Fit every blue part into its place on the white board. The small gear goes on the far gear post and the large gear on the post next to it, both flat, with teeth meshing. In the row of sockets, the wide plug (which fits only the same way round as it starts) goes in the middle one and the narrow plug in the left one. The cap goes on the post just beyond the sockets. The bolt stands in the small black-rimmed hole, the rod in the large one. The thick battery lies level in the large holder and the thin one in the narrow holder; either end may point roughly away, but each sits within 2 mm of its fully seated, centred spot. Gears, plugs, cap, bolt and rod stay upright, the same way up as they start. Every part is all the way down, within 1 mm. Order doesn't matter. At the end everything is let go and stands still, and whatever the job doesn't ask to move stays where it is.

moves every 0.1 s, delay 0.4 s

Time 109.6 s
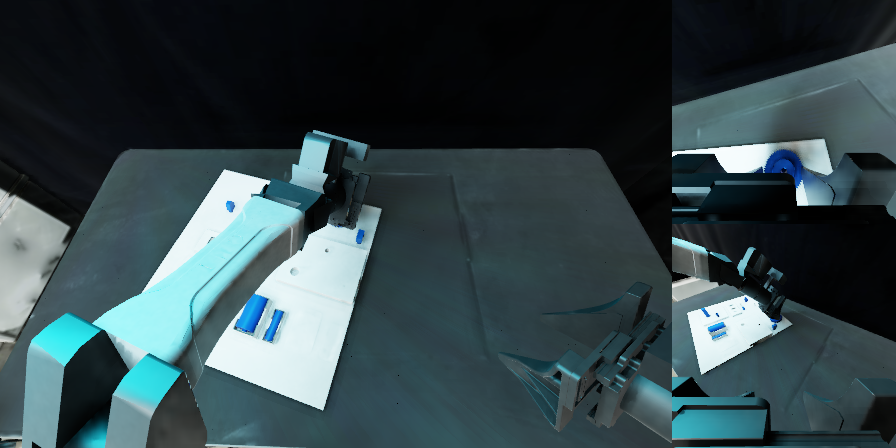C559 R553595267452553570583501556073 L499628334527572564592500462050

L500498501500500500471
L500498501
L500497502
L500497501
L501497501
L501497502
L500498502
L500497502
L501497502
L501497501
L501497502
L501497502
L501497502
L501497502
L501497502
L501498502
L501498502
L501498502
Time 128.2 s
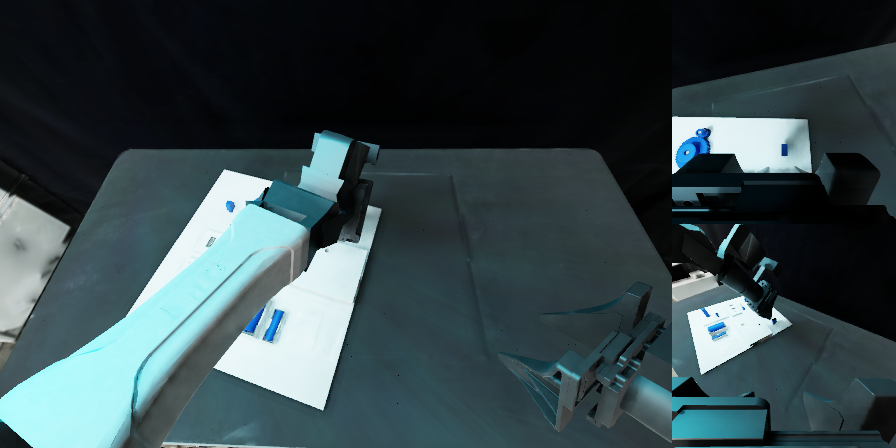C559 R553595267452553570583501556073 L500618319519577561596500471037

L511492528505498499500
L510495527506498498500
L505503515503498499500
L502508507501498500500
L499507502
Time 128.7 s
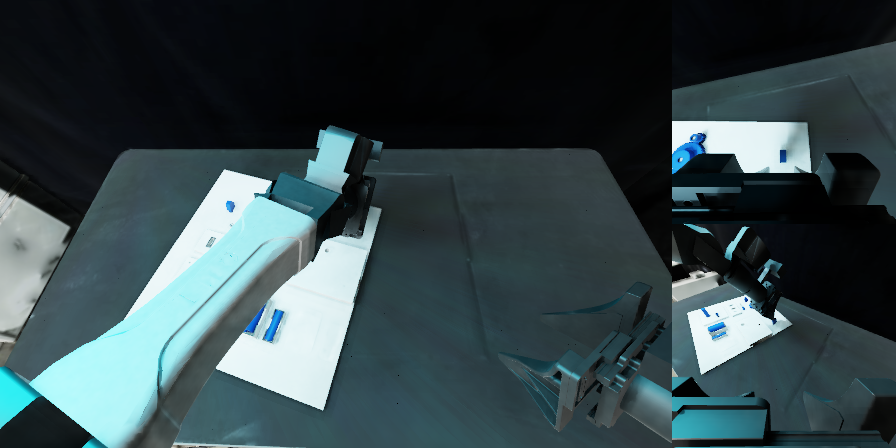C559 R553595267452553570583501556073 L502620322519577561595500470037

L499505501500498501500
L497508498
L496511496498498502500
L496512495498498502500
L496513496498498502500
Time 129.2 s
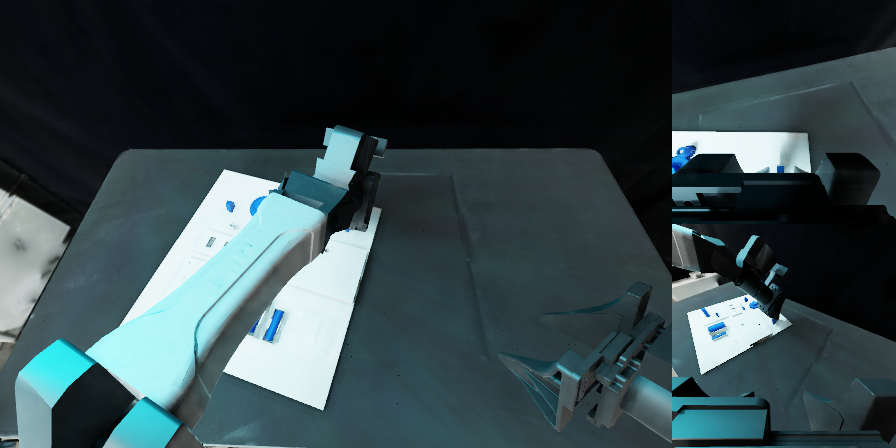C559 R553595267452553570583501556073 L504622327520576562595499470037

L497514497
L497513498
L497511497
L497509497
L497506497
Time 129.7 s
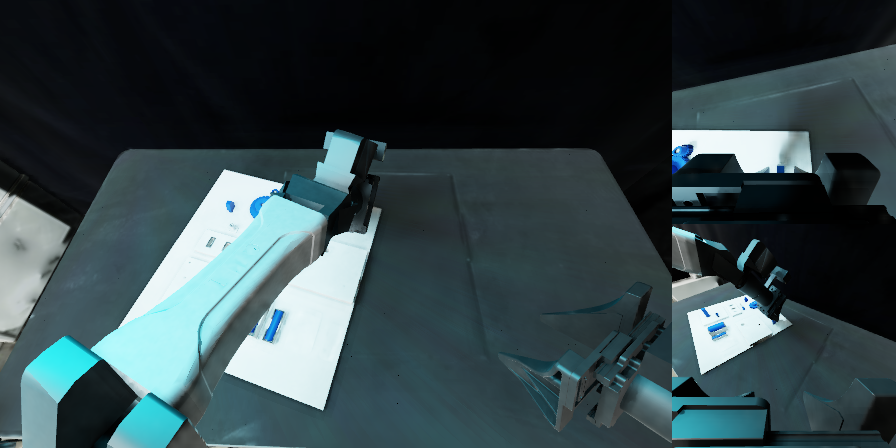C559 R553595267452553570583501556073 L504624326520576562595500470037

L497505498
L497506498
L497505498
L497505498
L497505498
L497505498
L497505498
L497505498
L498503499
L499502499
hold
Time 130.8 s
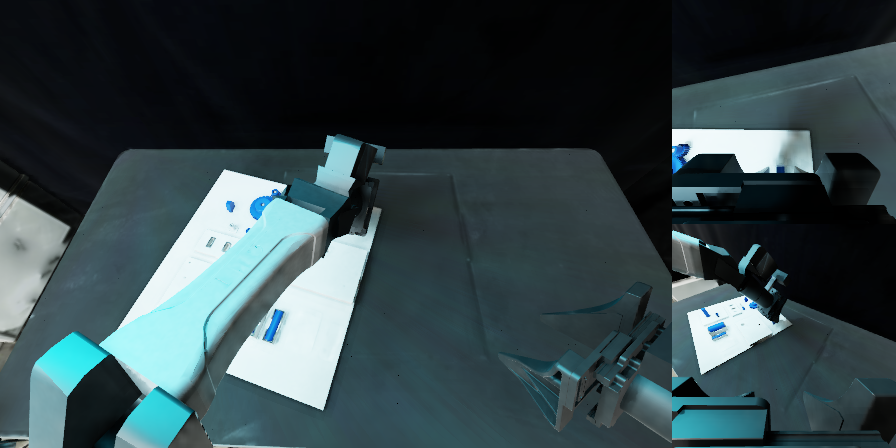C559 R553595267452553570583501556073 L504626326519577561595500470037

hold
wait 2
L500499500500499500463
L501499500500499499462
L501499500500499499478
L501499500500500499491
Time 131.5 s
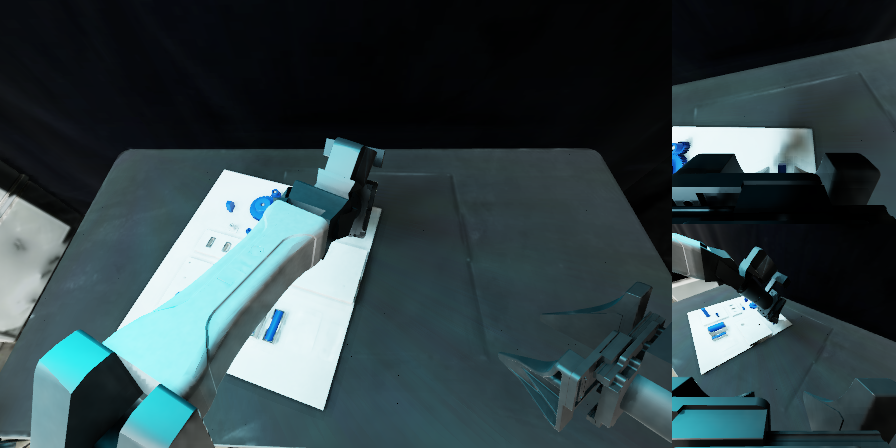C559 R553595267452553570583501556073 L503628326518577561596501471037

L501499500500500499491
L501499500500500500491
hold
hold
hold
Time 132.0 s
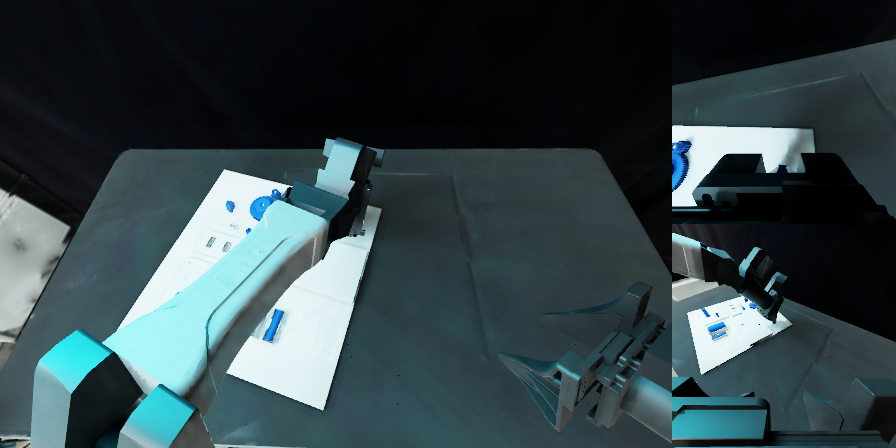C559 R553595267452553570583501556073 L503628326517577561596501472009

hold
L501488500502500499491
L500477499503500498491
L500462503505500497491
L500447506508500496491
L488446501507500496491
L475446498506500497491
L470449495505501497491
L463457494505502498491
L462466492504503498491
L467471492504505498491
L467470493504505498491
